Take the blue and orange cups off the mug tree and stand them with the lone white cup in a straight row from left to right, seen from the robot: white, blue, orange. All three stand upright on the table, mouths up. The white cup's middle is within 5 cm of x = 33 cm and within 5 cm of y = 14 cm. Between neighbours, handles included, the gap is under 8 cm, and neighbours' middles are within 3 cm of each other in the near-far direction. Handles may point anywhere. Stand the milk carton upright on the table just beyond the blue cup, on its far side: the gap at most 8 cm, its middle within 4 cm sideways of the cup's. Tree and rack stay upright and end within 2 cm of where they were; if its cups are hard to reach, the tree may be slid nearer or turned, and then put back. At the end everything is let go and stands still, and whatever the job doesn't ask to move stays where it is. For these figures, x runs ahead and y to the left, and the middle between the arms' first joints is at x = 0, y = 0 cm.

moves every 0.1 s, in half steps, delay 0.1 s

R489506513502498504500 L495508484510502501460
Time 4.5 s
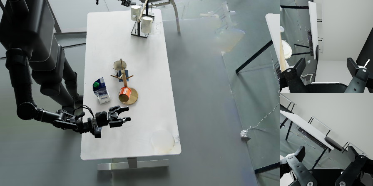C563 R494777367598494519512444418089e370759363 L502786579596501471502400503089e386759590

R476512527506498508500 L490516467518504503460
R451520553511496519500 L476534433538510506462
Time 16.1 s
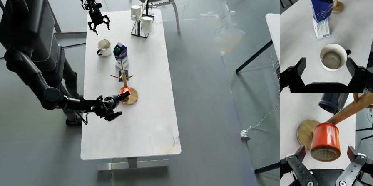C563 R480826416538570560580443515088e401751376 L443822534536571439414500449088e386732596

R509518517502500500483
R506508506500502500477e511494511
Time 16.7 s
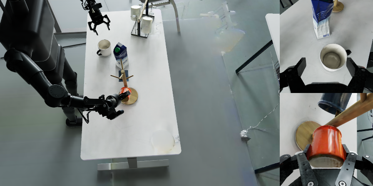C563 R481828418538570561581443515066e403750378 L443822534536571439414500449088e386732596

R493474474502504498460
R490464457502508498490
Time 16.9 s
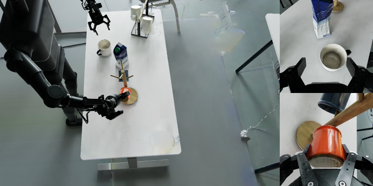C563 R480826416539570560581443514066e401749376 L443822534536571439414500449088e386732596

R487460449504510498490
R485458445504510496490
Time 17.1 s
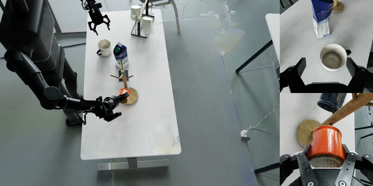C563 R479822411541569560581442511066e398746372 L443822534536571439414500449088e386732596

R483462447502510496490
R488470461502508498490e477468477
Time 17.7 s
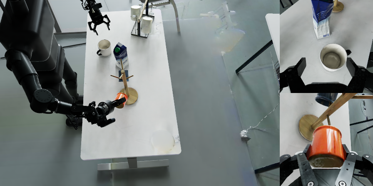C563 R476816403545567558581441506066e393740367 L443822534536571439414500449088e386732596

R502496500
hold
hold
R502496498
R502496498
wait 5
R486494503506504500490 L501494482492496502500
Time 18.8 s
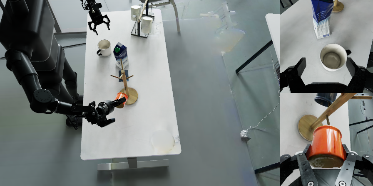C563 R476816403545567559581441505066e392740366 L443822534536571439414500449088e386732596

R470490504512508501490 L502490464484494505500
R433484512528516504490 L496480424469490514500
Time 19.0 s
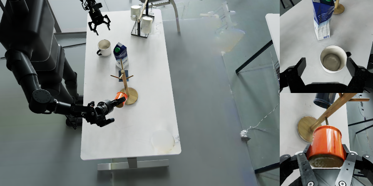C563 R473814403547564560580441501066e389739365 L444821531536568436415496447088e387733596

R407474523540524506490 L496472396457486524500
R394474540547524513490 L487460377450490529500
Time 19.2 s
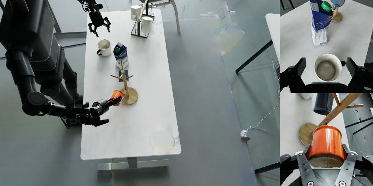C563 R465811406552555565580443485066e382736361 L444818521536560429420481444088e389735595

R397472556553524517490 L483456375448492531500
R409474579559520521490 L477448378448494531500
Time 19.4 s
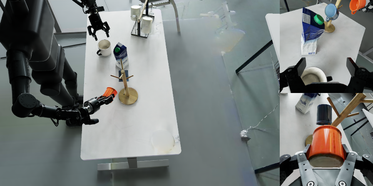C563 R456807412556545570581451467066e376734359 L443813508532550420425462446088e391739593

R419476590559516525490 L471444382450498533500
R436476605559510527490 L465436384452502533500
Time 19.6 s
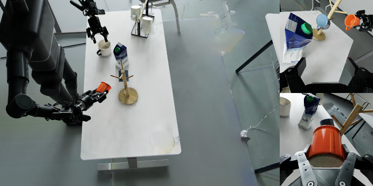C563 R448804421557533575582467453066e373734358 L441807497529538412432444453088e394743590

R444476611560508529490 L460430386452506531500
R449472617560504529490 L458430393454512529500
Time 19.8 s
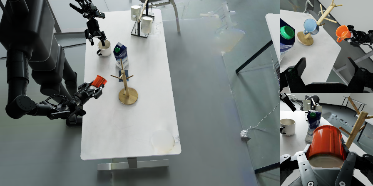C563 R443801431557523579582486444066e374737358 L438799485524525406438430465088e396747587

R451470617560502529490 L458432401458514528500
R452466611561502525490e501574514 L470450428471510518500e510544472
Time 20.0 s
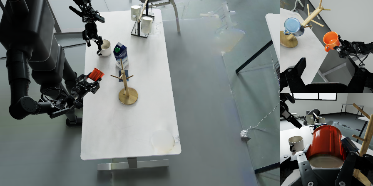C563 R439798443557511581581506442066e375743359 L434792475518513402444419479088e399751584

R450464605559502523490e493586520 L477466453481508511500e501538482
R460470574543502516490 L491486479492504506500
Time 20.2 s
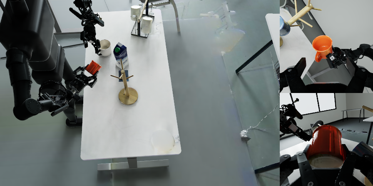C563 R434794453557499582579525444066e375750361 L431788470514507401447416487088e399754582

R471478548529500512490 L496496494
R487490521514500505490
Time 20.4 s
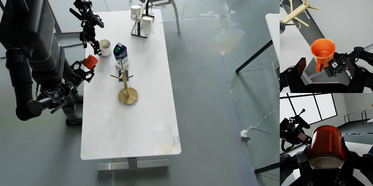C563 R432792458558493581578533447066e375755362 L431788469514506401448416488088e399756581

R491496512506498502490 Le494508502
R496500504 Le494508502
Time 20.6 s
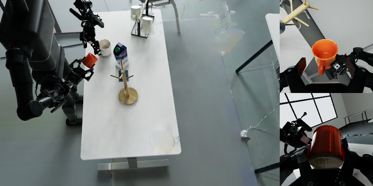C563 R431791459558492581578535448066e375756363 L431788469513506401447416488088e399756581

R496500504
R496500504
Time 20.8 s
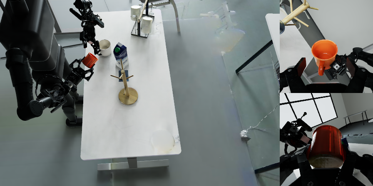C563 R431792459558492581578535448066e375756363 L431788469513506401448416488088e399756582

R496498504
R496498504
R496498504e492506500
R496500504e492506500
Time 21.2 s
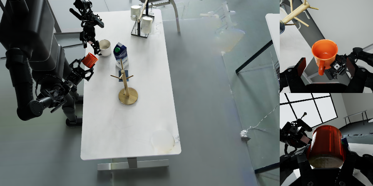C563 R431792459558492581578535448066e374756363 L431788469513506401448416488088e399757582

R496498504
R496498504
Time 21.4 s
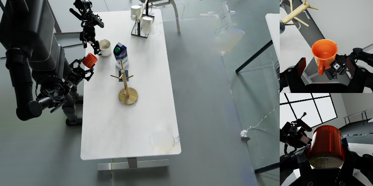C563 R431792459558492581577536448066e374757363 L431788469513506401448416488088e399757582

R496498504
R496500504
R496500504
R496498504
R496498504
R496498504
R498498504
R498498504
R496498504
R496498502
R498498502
R498500502
R498500504
R498498504
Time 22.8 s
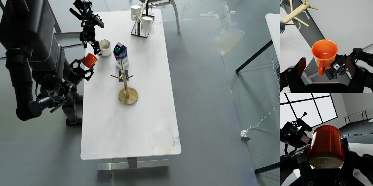C563 R431792459558492581578536448066e374757363 L431788469513506401448416488088e399757582

R496498504
R496498504
R498498504 L501502490
R498498504 L503502480
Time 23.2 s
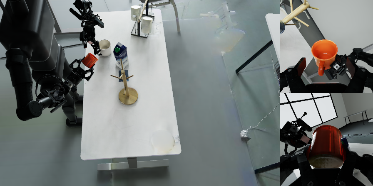C563 R431792459558492581578536448066e374757363 L431788469514506401448416488088e399757581

R496498502 L506502458
R496498502 L509502442
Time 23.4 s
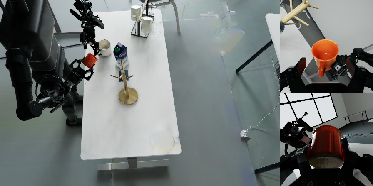C563 R431792459558492581578536448066e374757363 L432789466514507401448416487088e400758579

R498498504 L505500442e514532461
R498498504 L505500452e508530464
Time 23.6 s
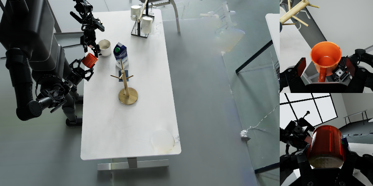C563 R431792459558492581578536448066e374757363 L433789460514506401447416487088e402761575

R498498504 L502502470498500502460
R498498504 L501500480498500502460
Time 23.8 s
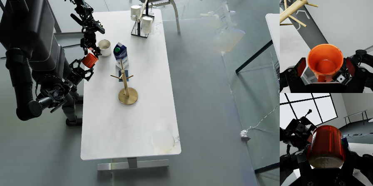C563 R431792459558492581578536448066e374757363 L433789457513506401448416488077e402763573

R498498504 L501500490500500500460
R496498504 L498496494498502500460
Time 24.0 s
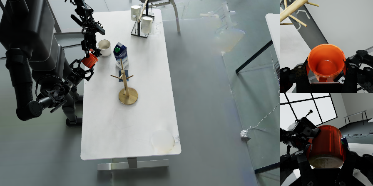C563 R431792459559492581577536447066e374757363 L434790456514506401448416487066e402763572

R494498504 L496496494498502500460
R494496506 L496494494498502500460
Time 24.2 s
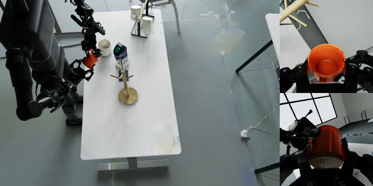C563 R431792458559492581577536447066e374757363 L434790456514506401448416487066e403763572

R494496506 L496494496
R494498506 L496494496
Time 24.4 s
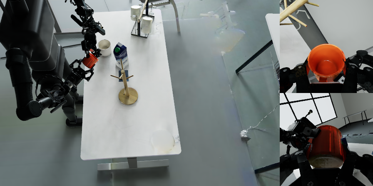C563 R431792458559492581577536447066e374757363 L434790456514506401448415487066e403763572

R494498506 L496496496
R494498506 L496496496
R494498506 L496496496
R494498506 L496494496
R494498506 L496494496
R496498506 L496496496
R496498506500498498523 L496496496
R494498506500498498523 L496494496
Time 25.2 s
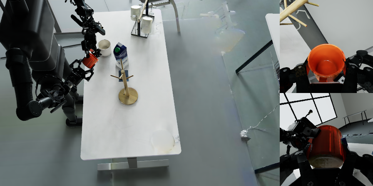C563 R431792459558492581578535448068e374757363 L434790456514506401448416488066e403763572

R490498497500498500520 L498496496
R493502482500502502505
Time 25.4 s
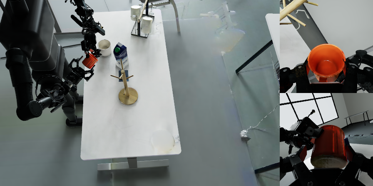C563 R430791459557491582579535449088e373757363 L433790456513506401448415488066e403763572

R482504463e465486486
R471504448e455476481
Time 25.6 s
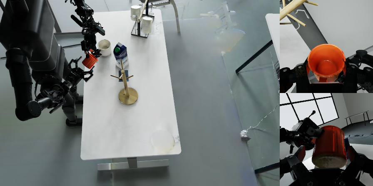C563 R428791457557490582579535450088e371755361 L433790456513506401448415488066e403763572

R481476443501502510500 L504512500504496492490
R493448448503500516500 L508526502511494485490e492510502
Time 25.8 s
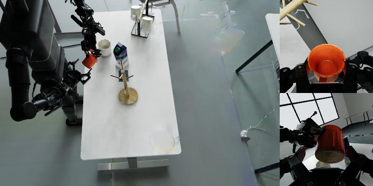C563 R425789451557491581577539450088e367750359 L434790456514506401446417487066e403764572

R510424472507498516500 L512556507524490471490e494510500
R522414493511498519500 L518578509532486462490
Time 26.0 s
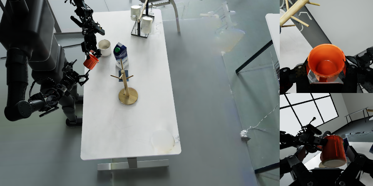C563 R425782448557493582575545451088e366743357 L435796457519513403438424478066e402764571

R520436507509500511500 L519592511540490458490
R513464511e492494500 L520594509545492456490
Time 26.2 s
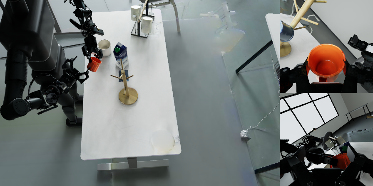C563 R427774449557492582573550454088e366738357 L437806458526524406429439465066e403764570

R510490507e492506500 L526598509547494457490
R506498500 L524602509548498459490
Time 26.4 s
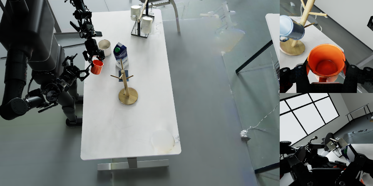C563 R428772450557491582573550454088e365738357 L440816459533535412422458454066e404765568

R502504496 L524606509548502463490
R504504496 L522608507546504469490
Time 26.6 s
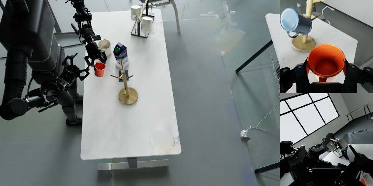C563 R428772450557491582573550454088e365738357 L443827461538545419417479448066e406766563

R504504496 L516598503537504478490
R504504496 L510586501527504485490
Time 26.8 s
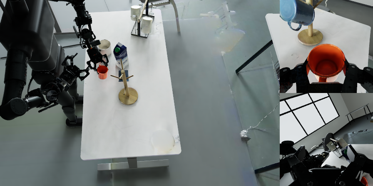C563 R428772450557492582573550454088e365738357 L445838462542553426415494448066e407767558

R504502496 L504562498512502493490
R504502498 L500544498
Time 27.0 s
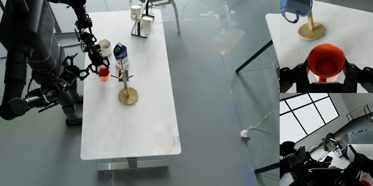C563 R428772450557492582573550454088e365738357 L446845462543556429414499448066e406770554

L498524498
L498514500
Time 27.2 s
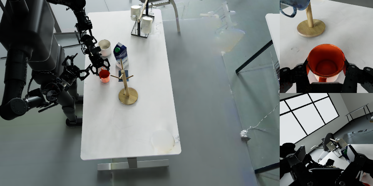C563 R428772450557492581573550454088e365738357 L445847462543556429415499448066e406771553

L500506500
L498504500
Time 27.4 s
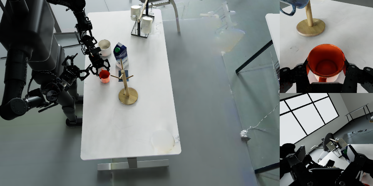C563 R428772450557492581573550454088e365738357 L446847462543555428414499448066e406772552

L498504502
L498504502
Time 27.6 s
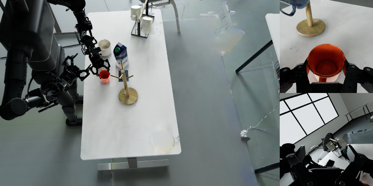C563 R429772450558492581573550453088e365738357 L446847462543555428414499448066e406772552

L498504502
L498504502
L498504502
L498504502
R512516497500508500500 L498502502502500500523
R524532495498514500500 L498502504502500500523
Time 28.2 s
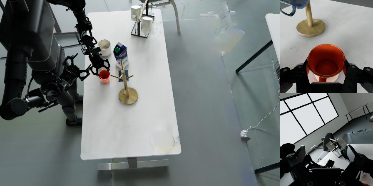C563 R430773450559492580572550452088e365739357 L445848462543556429415499448068e406772552

R548564493494530502500 L493492510502500500520
R569588490492542504500 L493480518500500498505
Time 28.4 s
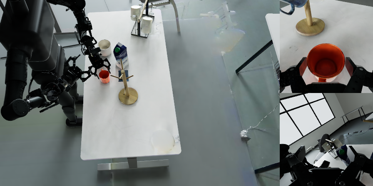C563 R435779449567494574567548443088e366745358 L444847462542556429414499448088e406771553

R579600492496548508500 L484460537
R585604493498550508500 L475446555
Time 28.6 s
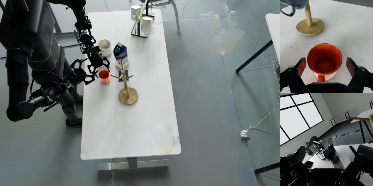C563 R443789447579498561555547431088e368756361 L442844464543556429414500449088e406769557

R584602499501550510500e500632576 L459442580
R586602501503550512500e499628594 L450444597
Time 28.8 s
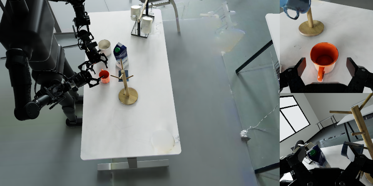C563 R452800446589501546540548422088e368769368 L438838471542555428414500449088e405765566

R582598505503548512500 L442454611
R578594510501546512500 L439460615
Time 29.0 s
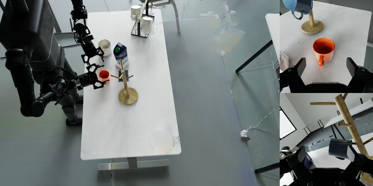C563 R461810445595505529523549416088e369780379 L431833481542555428414500449088e402759575

R557568515502534508500 L453476589
R537544516502522506500e491548584 L470486564e459476552
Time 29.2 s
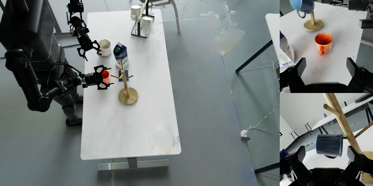C563 R468818447598508517511550414088e370787388 L426830491542556429414500449088e398755583

R518520507502510502500e481528547 L488492531e474490527
R502512500 L497498514
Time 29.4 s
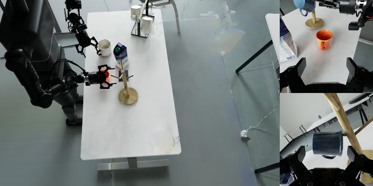C563 R470820448599509513507550414088e370790394 L424830494543556429414500449088e396754586

R498504498
hold
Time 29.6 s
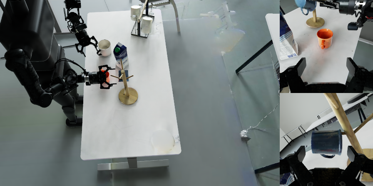C563 R470820448599509512506550414088e369790395 L424829494543556429414500449088e395754586

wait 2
R508502502
R520504503
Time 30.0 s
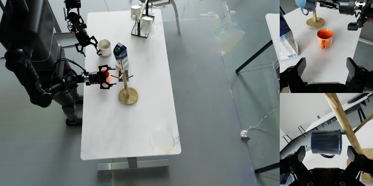C563 R470821448599509512506551414088e370790395 L424829494543556429414500448088e395754586

R536502506
R544504506e519506525
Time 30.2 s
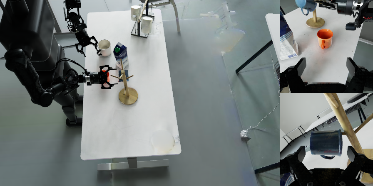C563 R474821448599509512506551414088e371791396 L424829494543556429414500448088e395754587

R536502506500500500489e513506523
R524502501500502502489
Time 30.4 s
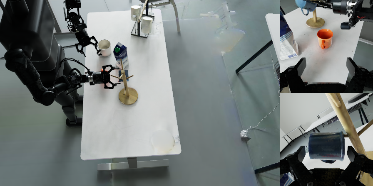C563 R477821448599509512506551414085e373791398 L424829494543556429414500448088e395754587

R512500503500500500481
R506500502500500500487
